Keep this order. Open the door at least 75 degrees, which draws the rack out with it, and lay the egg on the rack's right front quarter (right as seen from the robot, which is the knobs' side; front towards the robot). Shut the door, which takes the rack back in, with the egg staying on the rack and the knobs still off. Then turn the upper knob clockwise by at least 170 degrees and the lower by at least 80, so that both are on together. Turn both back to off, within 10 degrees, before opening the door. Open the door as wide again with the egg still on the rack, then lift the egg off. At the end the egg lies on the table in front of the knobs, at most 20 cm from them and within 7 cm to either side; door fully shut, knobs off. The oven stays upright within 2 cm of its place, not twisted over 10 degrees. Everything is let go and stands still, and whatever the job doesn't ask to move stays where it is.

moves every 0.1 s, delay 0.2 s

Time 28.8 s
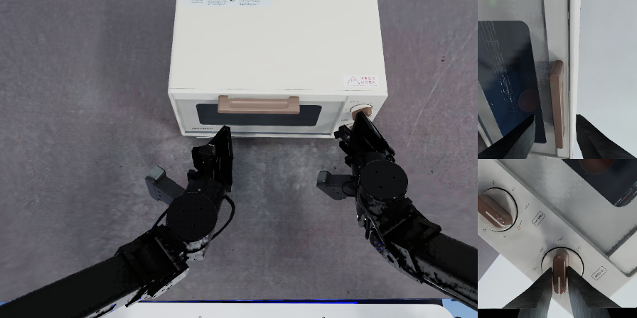C569 R550673337503522597429432518012 L494663324527515595505401514035

R500501501498489452490 L502501508501500500500
R500500501499492463490 L504502515502500499500
R500501501499495479490 L506503522503501499500
R500501501499497491490 L507501526504501499500
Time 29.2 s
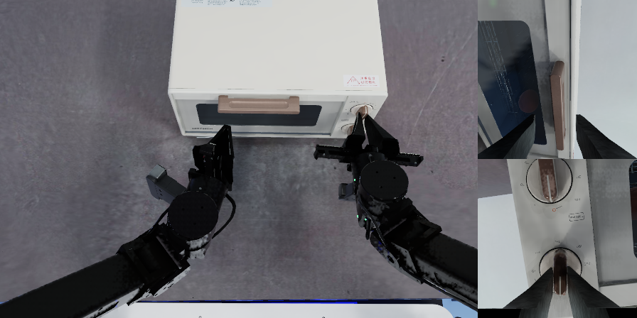C569 R550673337503522597401491505012 L495663325526515595504401514035

R500500497500499497522 L505500524
R500499493500499498522 L503499521
R500497486500500501517 L502499515
R499496482500500503500 L502500512
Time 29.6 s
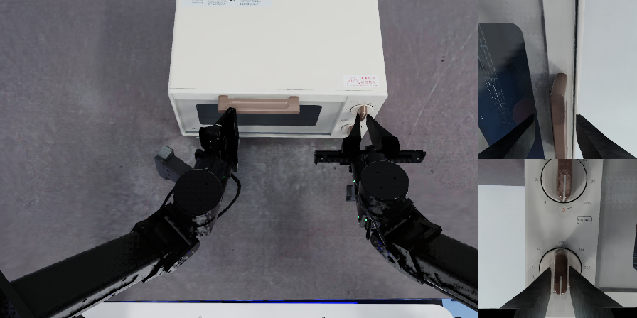C569 R550673337503522598400503502022 L496665334527512596504401511035

R500498483499501503500 L502500506500501500466
R501499487 L501500503500500500466
R501500493 L500500501500500500479
R501501497 L500500501500500500488
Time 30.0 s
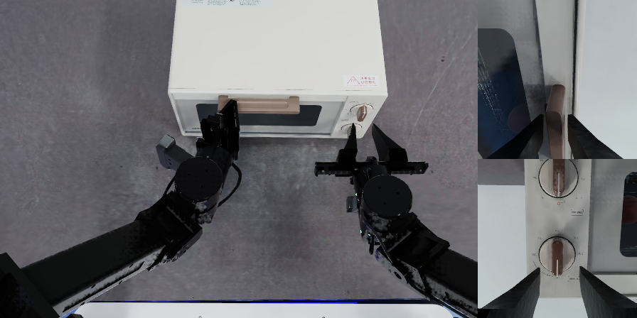C569 R549671331501522598400500501031 L497665338527511596503401511017

R501501499 L500500501500500500488
L500500501500500500488
hold
R502499497500501505540 L500502495
R502498495500502509540 L500503488502500500490
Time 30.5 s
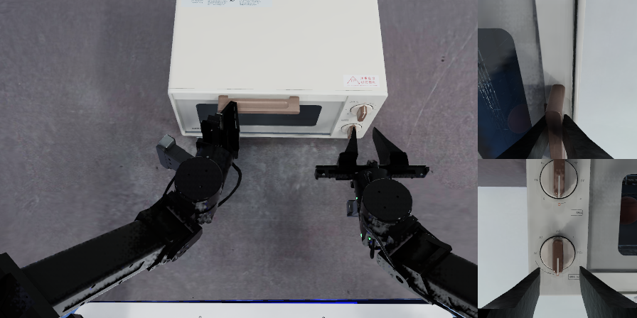C569 R550672330502522597400500502031 L497665338527511596503401511013

R504496492500504517540 L499506479504500499490
R505494489499505523524 L498508472504499499490
R506492487499507529512 L498511470503499499490
R506492485499508533500 L498514471
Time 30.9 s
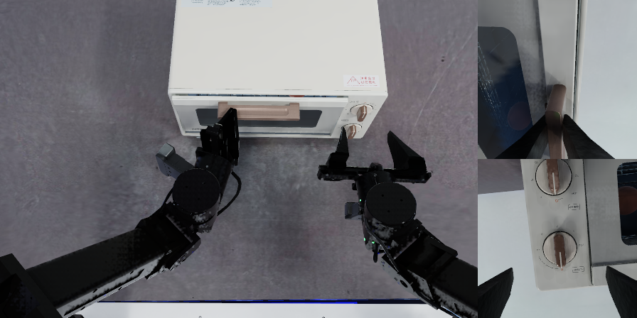C569 R550670328501523597401486505080 L497666334528507596502400507014

R506492485498509536500 L498515473502499500490
R505491486498509538500 L498516475
R503492489498510537500 L498511484501499500490
R502493491498510536500 L498508491
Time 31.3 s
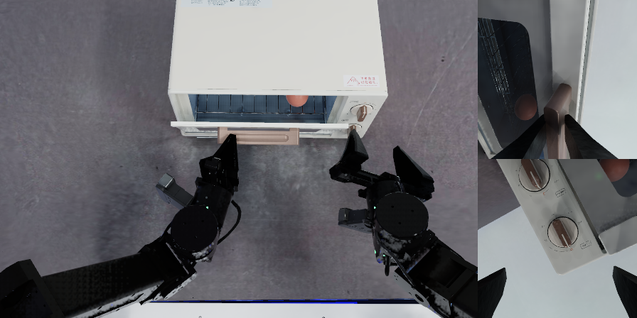C569 R552667323501525597412454513087 L497669325528503596501400503017

R501494493498511535500 L498505496500500501525
R501493495497511536500 L498504496499500501525
R500493496496512537500 L495502497498499501521
R499493496496512539500 L492500498496499502500
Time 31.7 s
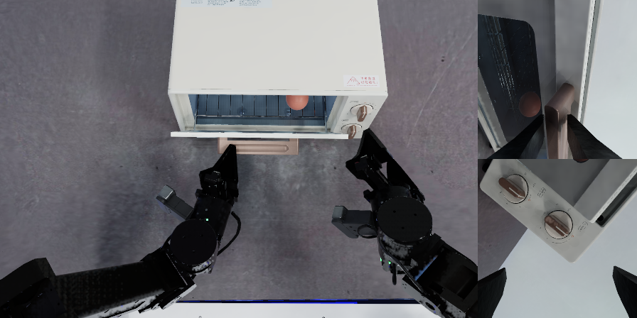C569 R553664319502529596446420526087 L496671321528502596501400502029

R498495496496513540500 L482498497490499503500
R498495496495514540500 L475497496485500505500
R496495497494514540500 L474497498480500506500
R495496497494515539500 L477500499478501508500
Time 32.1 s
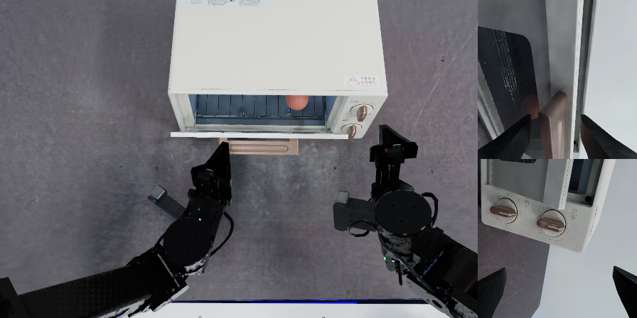C569 R553662318503536593491407536087 L492669320527508596502400508042

R493498497494516538500 L479498502475501508500
R492498497493517537500 L482498503472501509500
R488499499492520537500 L486502506473501508500
R484500500490523539500 L488508507476501508500
